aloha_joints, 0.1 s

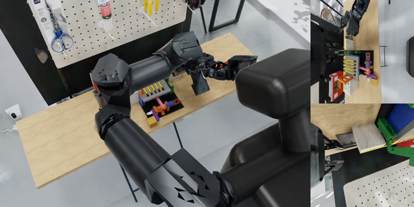R joints -41 -33 70 -59 9 2 -17, 651 -207 153, 92 29 -26, 33 -26 91, 37. L joints -81 13 -98 -84 -38 -10 -73, 513 -54 272, 44 0 -90, 0 100 0, 8. Camera -75 335 1080, 50 -26 -83, -45 -89 0
[-1.416, 0.226, -1.702, -1.465, -0.668, -0.181, -1.272, 0.08, -0.712, -0.575, 1.214, -1.024, 0.149, 0.036, -0.289, 0.35]

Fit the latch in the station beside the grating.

[-1.403, 0.233, -1.713, -1.498, -0.704, -0.140, -1.271, 0.00, -0.712, -0.575, 1.214, -1.024, 0.149, 0.036, -0.289, 0.35]
